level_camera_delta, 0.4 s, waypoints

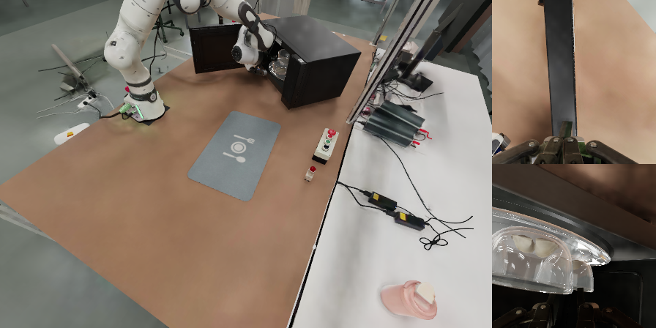R 213 637 1287, 64 37 67, -76 21 61, 25. L -111 472 1325, 0 100 0, -31 0 95, 0. Camera 772, 5 80 59, 100 -6 0

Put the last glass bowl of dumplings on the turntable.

R446479447504500498499 L500507503501500500501
